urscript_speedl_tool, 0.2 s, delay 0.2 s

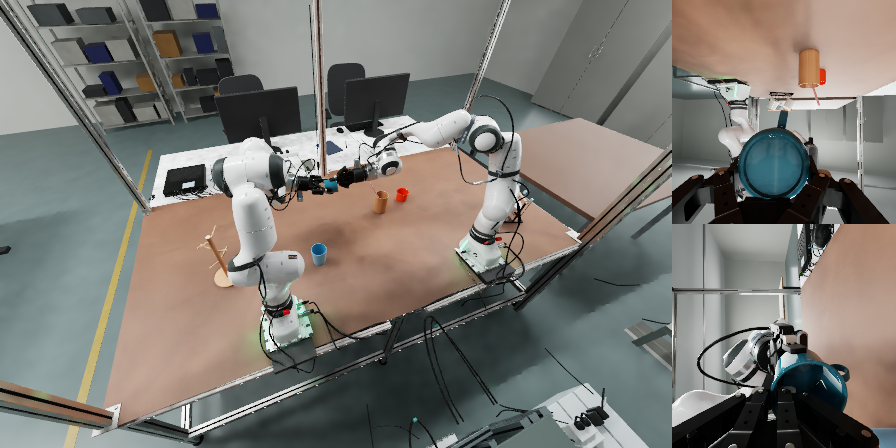R -22 754 1063, -98 14 -16, 13 99 2, 8. L -32 784 1062, 96 21 16, -17 0 99, 72. Camera 1093, 0 71 71, 100 0 0

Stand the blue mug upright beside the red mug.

speedl(in_tool([0.000, 0.000, 0.000, 0.00, 0.00, 0.00]), a=5) # right
rq_move(254) # right
speedl(in_tool([0.000, 0.000, 0.000, 0.00, 0.00, 0.00]), a=5) # left
rq_move(1) # left
